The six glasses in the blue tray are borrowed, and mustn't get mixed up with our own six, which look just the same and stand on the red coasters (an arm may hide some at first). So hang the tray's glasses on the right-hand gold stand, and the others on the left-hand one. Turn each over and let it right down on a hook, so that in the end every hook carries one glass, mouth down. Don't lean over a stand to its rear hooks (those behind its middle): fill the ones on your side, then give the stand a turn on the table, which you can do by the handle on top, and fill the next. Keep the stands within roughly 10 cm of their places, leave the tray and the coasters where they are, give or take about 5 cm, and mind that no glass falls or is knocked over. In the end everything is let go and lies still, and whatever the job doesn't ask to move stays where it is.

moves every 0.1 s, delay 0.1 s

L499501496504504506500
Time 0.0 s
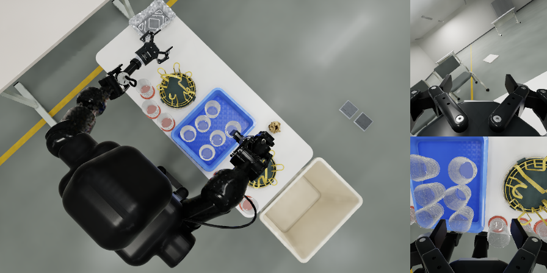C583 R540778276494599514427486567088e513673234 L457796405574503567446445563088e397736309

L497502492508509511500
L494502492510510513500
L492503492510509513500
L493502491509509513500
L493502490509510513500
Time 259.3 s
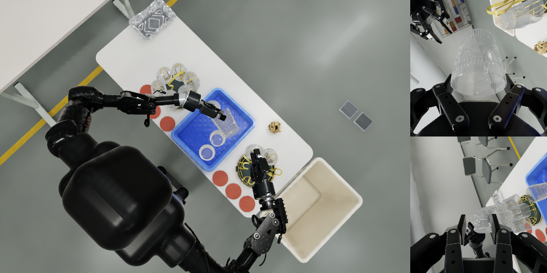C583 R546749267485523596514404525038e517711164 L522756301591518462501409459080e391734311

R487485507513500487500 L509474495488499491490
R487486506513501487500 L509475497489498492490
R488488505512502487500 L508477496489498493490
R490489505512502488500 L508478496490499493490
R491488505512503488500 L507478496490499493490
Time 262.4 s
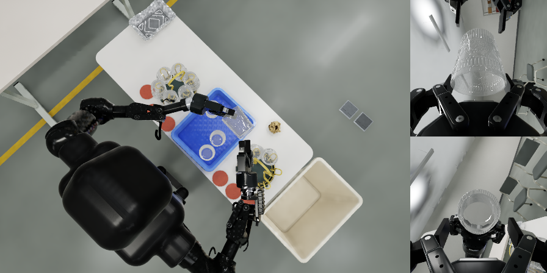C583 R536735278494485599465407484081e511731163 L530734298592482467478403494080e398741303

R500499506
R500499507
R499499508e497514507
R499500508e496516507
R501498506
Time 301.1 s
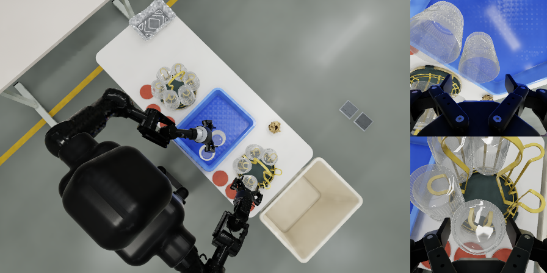C583 R552810237533579552416499554078e503730156 L514818289544590503509499400087e418735310

R494480486496498499500
R493482486493496499500
R498488493489492499500
R502493499486489499500
R507491506486487498500
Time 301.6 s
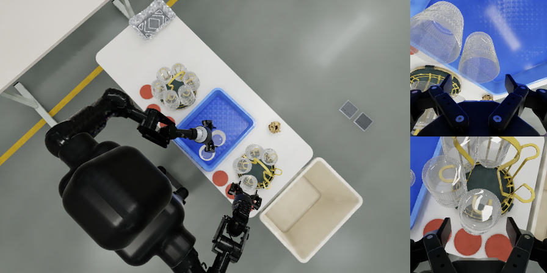C583 R549803232529585545412505547078e505722155 L514818289544590503509499400087e418735310

R508490508486487498500
R511489510486488498500
R512488511486488498500
R512487514488488497500
R511487515490488498500e523487526
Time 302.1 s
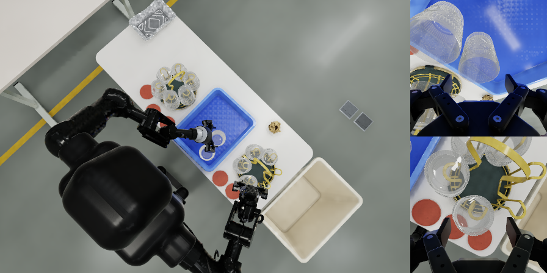C583 R553799236523594526404517522078e516721165 L514818289544590503509499400087e418735310

R511488514490488498500e522483526
R515486510490489497500
R513486512491489497500
R512487513491488497500
R511488513492487497500e513480525
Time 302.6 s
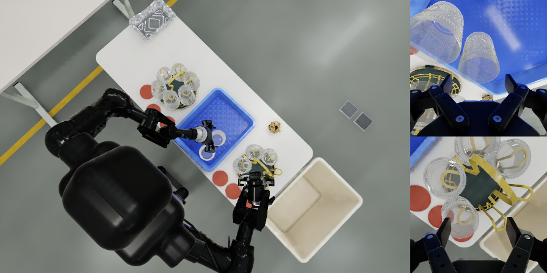C583 R558793242521597512403522494078e526714179 L514818289544590503509499400087e418735310

R511489512494487497500e511475523
R511489510495486497500
R511489509495486497500
R510491508497484497500
R509492508500482496500
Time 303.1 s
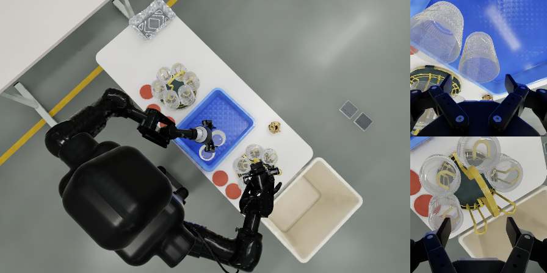C583 R562789247522597509408524469078e530705187 L514818289544590503509499400087e418735310

R507495504502484497500
R507497501503486497500
R506498500503490498500
R504499500504490499500
R504501500505488498500
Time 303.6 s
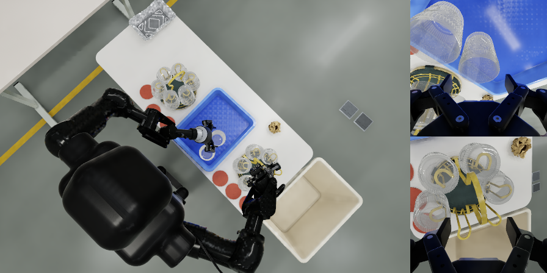C583 R564787250522596520420529447078e529698188 L514818289544590503509499400087e418735310

R505502498504490498500
R504501499502495499500
R503501499501498499500
R502502500501498499500
R502502500501498500500e500491506
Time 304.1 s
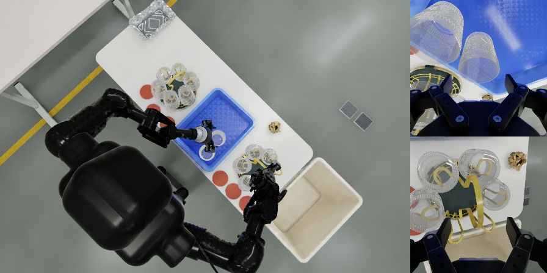C583 R564788251520594528428533439078e529695187 L514818289544590503509500400087e418735310

R502502500e500490507
R503501500501498499500
R502501501
R502502500501499499500
R502503500501498499500e500492507
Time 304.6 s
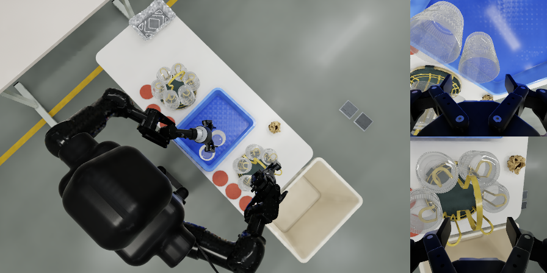C583 R565789251519593530430535437078e529693189 L514818289544590503509500400087e418735310

R501503499e500490510
R502501500500498499500
hold
hold
Re500496504
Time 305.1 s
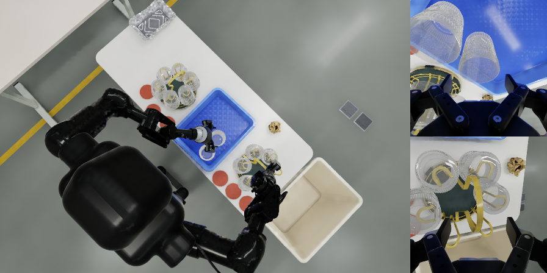C583 R565790251519593532432536436078e529691191 L514818289544590503509500400087e418735310

Re500496504
hold
hold
hold
hold
R501503501501500500460 L502505500
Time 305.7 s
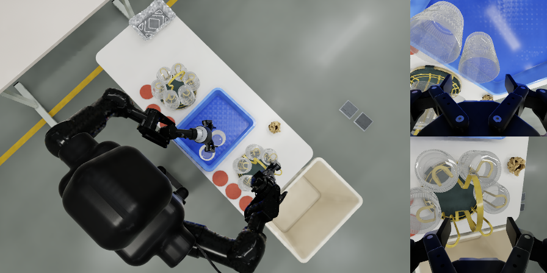C583 R565790251519593532432536436078e529690193 L514818289544590503509500400087e418735309

R501506503500500500460 L503509500
R501508502499500501470 L504509499
R501507502500500501489e501496515 L504508499
R500506501e500494515 L504507499
R501505500 L504507499
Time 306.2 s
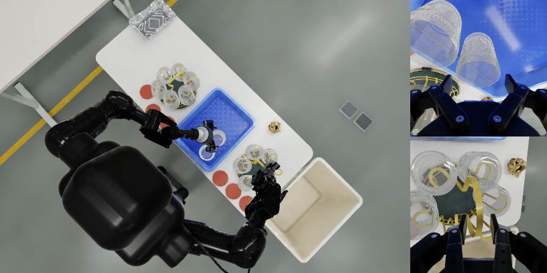C583 R566793252518593532432536436035e529690196 L515822289543590504509500400087e420735308

R501504502 L504506499
R501505501 L503505499
R501505501e500497512 L503505499
R500504501e500495513 L502505499
R501502500 L502503498
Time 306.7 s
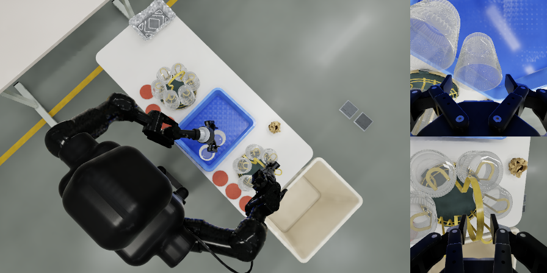C583 R566795253518593532432536436035e530690200 L517825289543590504509500400087e422736306

R501502501 L502503498
R501502501 L502503499
R500503500 L502503499
R500503500 L502503499
R500502501e499497509 L501503499
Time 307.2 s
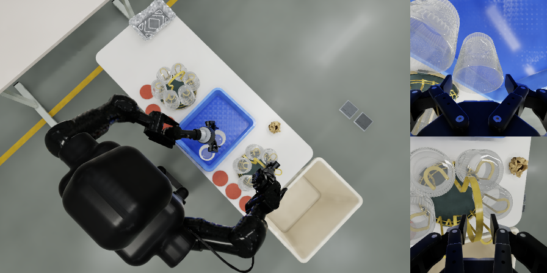C583 R567796253519593532432536436035e530690202 L518827289543590504509500400087e423737305

R500502501e499496510 L501502499
L501502499
R501501500 L501502499
R501501501 L501503499
R500502501 L502503499
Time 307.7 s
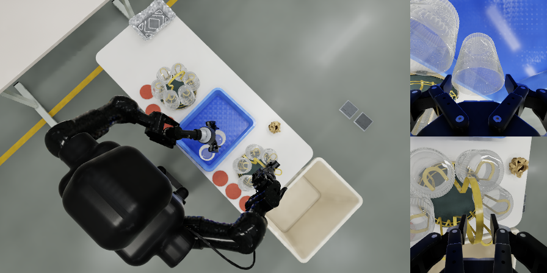C583 R567797254519593532432536436035e529689205 L518828290543590504509500400087e424737304

R499502500 L502502498
R500502500 L501502499
R500502501 L501502499
R500502501e499499508 L501502499
R500502501e499498508 L501502498
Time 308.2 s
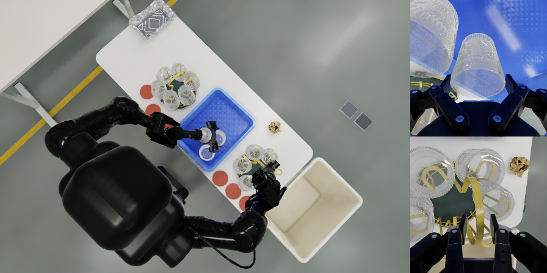C583 R567798254518593532432536436035e530690206 L519829290543590504509500400087e425737303

hold
hold
hold
hold
R500500500500500500470
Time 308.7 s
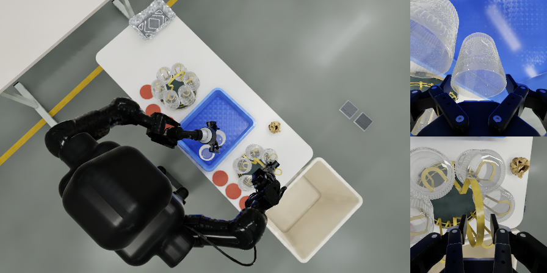C583 R567798254518593532432536436035e529689207 L519829289544590504509500400087e425737303

R500500500500500500470
R500500500500500500482
hold
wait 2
R500499500501503501500
R500499500501507502500
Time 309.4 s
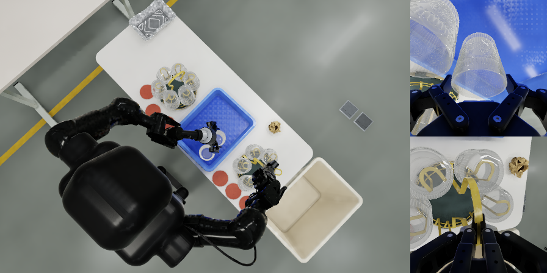C583 R567798254519593532432536436006e529689207 L519829289544590503509500400087e425737303

R500498499502513505500
R500498500504517506500
R502498501505518506500
R502498501505518506500
R502498501504518505500
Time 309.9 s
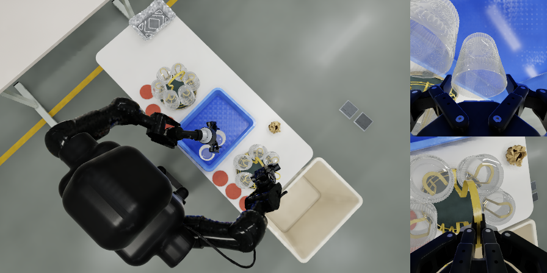C583 R567798254518593532413530461006e530690205 L519829289544590503509500400087e425737303

R502498501504518505500
R502498501505518506500
R502499501505518506500e501506488
R503499500504518506500e501506488
R502499500504519506500
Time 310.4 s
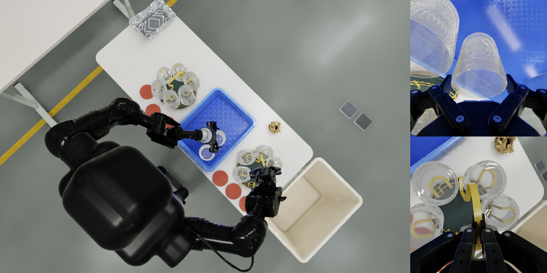C583 R567798254518593532403522490006e530692202 L519829289544590503509500400087e425737303

R502499499504519505500
R502498499504518505500
R502499499504518506500
R502499499504518506500
R502499499504518506500
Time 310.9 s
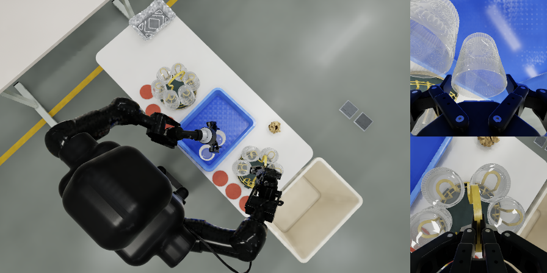C583 R567798253518593532404510525006e530693199 L519829289544590503509500400087e425737303

R502499498504518506500
R502499498504518506500
R502499498503518506500
R502499499503518506500e500507490
R501499499504518505500e500507489
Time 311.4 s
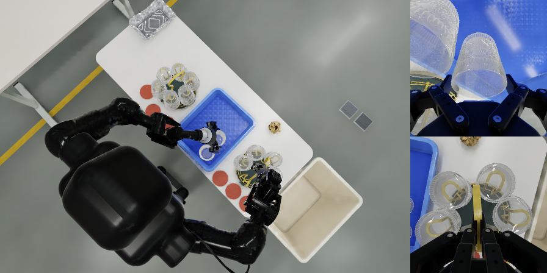C583 R567798253518593532417497555006e530695196 L519829289544590503509500400087e425737303

R501499498504519506500
R501499498504518506500
R501499498504518506500
R502499497503518506500
R501499498503518506500
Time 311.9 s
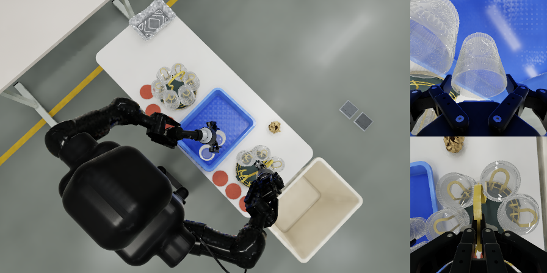C583 R567798252518593532444483581006e530697193 L519829289544590503509500400087e425737303

R501499499504518505500
R501498498503514504500
R501498498502510503500
R502498500501505502500e499505494
R502498500e500504495
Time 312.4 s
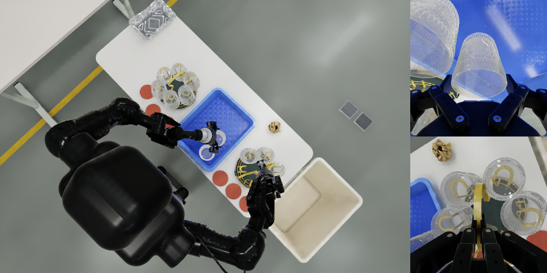C583 R567798251518593532464476590006e530698192 L519829289544590503509500400087e425737303

R502499500
R502499500
R502498500
R502498500
R502499500
R502499500
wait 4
R500499501501500499540
R500499501501500499540
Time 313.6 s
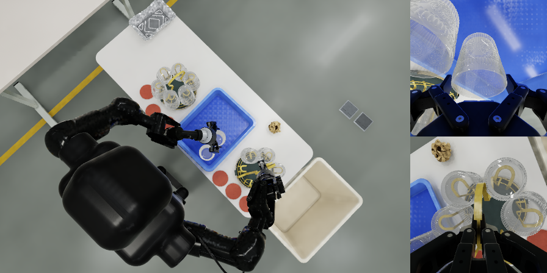C583 R568797251518593532465476590012e530699191 L519829289544590503509500400087e425737303

R497502499499500501540
R498502499499500501540
R499501500500500500528
R499501500500500500514
hold
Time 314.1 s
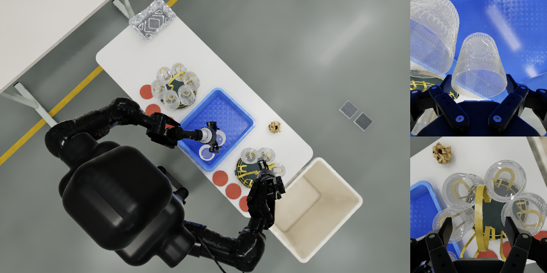C583 R568797251519593532465475590075e530698190 L519829289544590503509500400087e425737303

hold
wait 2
R498493497
R497485495
R498480493
R497478493
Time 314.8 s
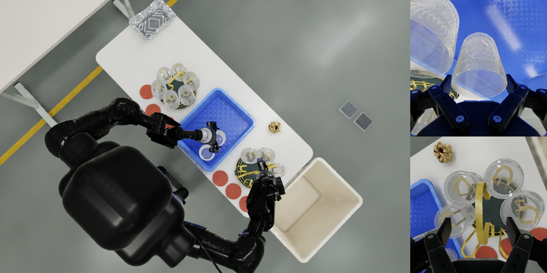C583 R566794250518593532465476590077e529697188 L519829289544590503509500400087e425737303

R498486496
R500494500
hold
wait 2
R500500501501499500500e500501499
R500501504502498499500e500504497
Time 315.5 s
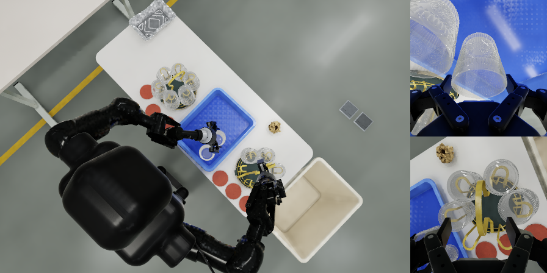C583 R566789249518593533465475590077e528695184 L519829289544590503509500400087e425737303

R501502507504496497500e500508494
R501502510507495495500e499510491
R501501511509493494500e498512488
R500499512510492493500e496514486
R501496511510491491500e495515484
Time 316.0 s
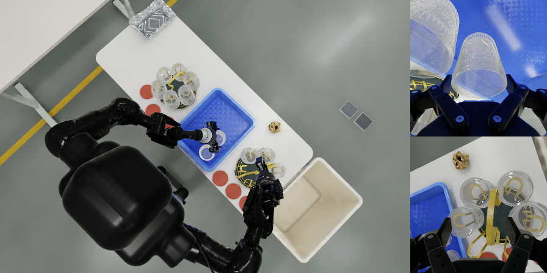C583 R567789254522586545454469583077e527699180 L519829289544590503509500400087e425737303

R500493509510490490500e493514482
R500489506511489489500e491512481
R499486503510488488500e490510480
R498485500508487487500e489508481
R495484498506486486500e489505482
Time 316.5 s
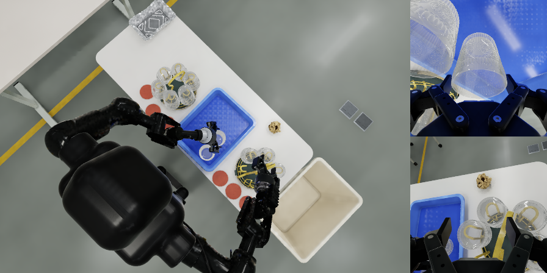C583 R567781259528568567428469562077e522705171 L519829289544590503509500400087e425737303

R492485495504486486500e489502483
R490486494503486487500e489500485
R489489494502486488500e490499487
R488492493500487489500e492498490
R489494493499489492500e493497492
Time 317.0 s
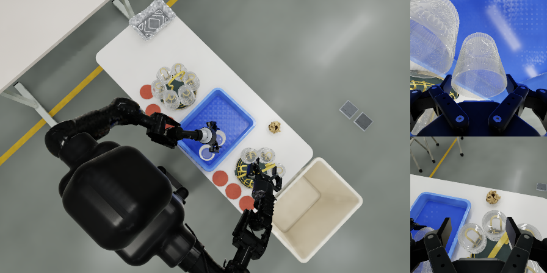C583 R563774258525558577410484541077e518706164 L519829289544590503509500400087e425737303

R491496495499492494500e495497494
R495499497499495496500e497499497
R496501498e499500499
hold
hold
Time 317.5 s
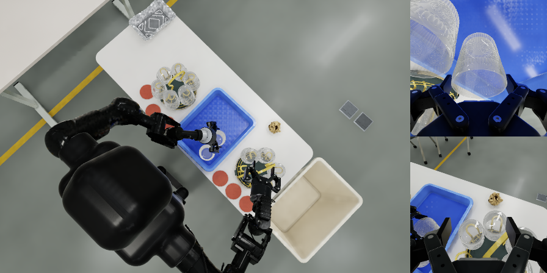C583 R560772256522558579405492532077e516705162 L519829289544590503509500400087e425737303

hold
hold
R494501504501500503500e500504500
R479504515506499510500e500515500
R459507529512499521500e499530501
R444504537516500530500e495543500
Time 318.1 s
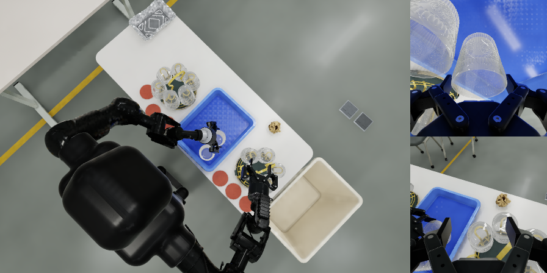C583 R555773260515555582407481530077e515710162 L519829289544590503509500400087e425737303

R438491539521501535500e487552498
R441477534525502539500e476557497
R452464522527504540500e465557495
R470454508529507538500e454552494
R488451492529509534500e447545495
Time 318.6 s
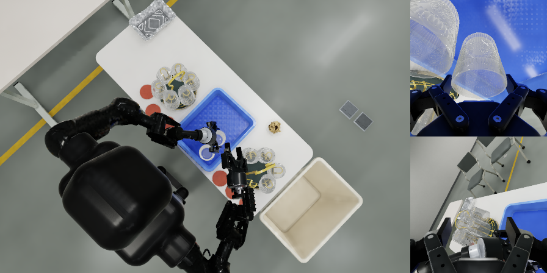C583 R527761276493517598442419510077e504734160 L519829289544590503509500400087e425737303

R502454479526511529500e445535496
R510461472522511522500e450525498
R511472472517509515500e460516499
R508485481510506509500e475508500
R503495492504503504500e489503500
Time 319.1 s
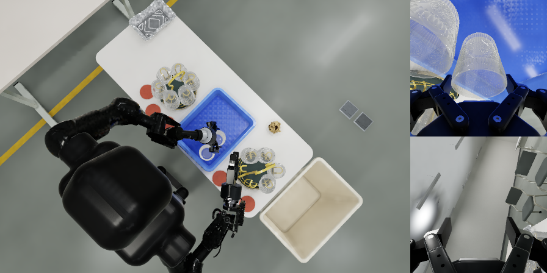C583 R528742266510478597479404480077e482749159 L519829289544590503509500400087e425737303

R500499498
hold
hold
hold
L500500500500500500473
L500500500501500500473
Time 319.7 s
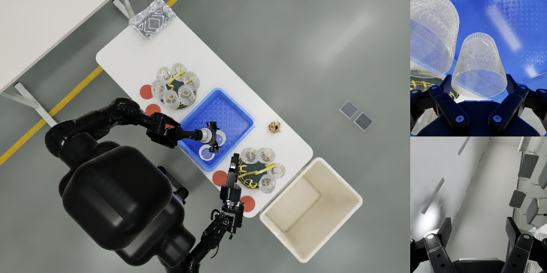C583 R529741265512476596481404479077e480750159 L519829289544590503509500400083e425737303

L500500500500500500481
L500500500500500500481
L500500501500500500481
L500489501
L500479501
L502468502499500498490
